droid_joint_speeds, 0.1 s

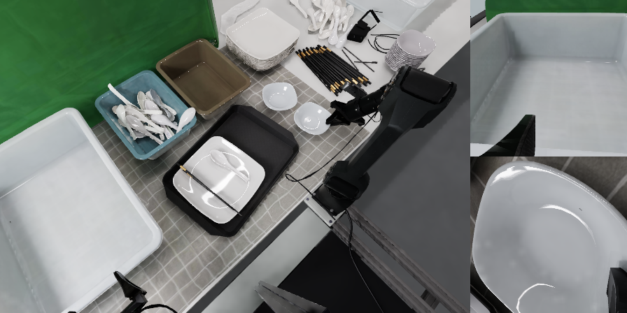R joints -76 105 -48 37 56 -47, 165 -506 30, 41 29 -86, -70 -51 -50, 8. L joints 3 1 -3 -3 16 5, 184 305 193, 98 4 -18, 3 -100 -2, 98. Camera 34 60 774, 31 -28 -91, -66 -75 0

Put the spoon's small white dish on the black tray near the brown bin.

[-0.01, 0.00, -0.02, -0.01, 0.03, 0.01, 1.00, 0.00, 0.00, 0.00, 0.00, 0.00, 0.00, 0.00]
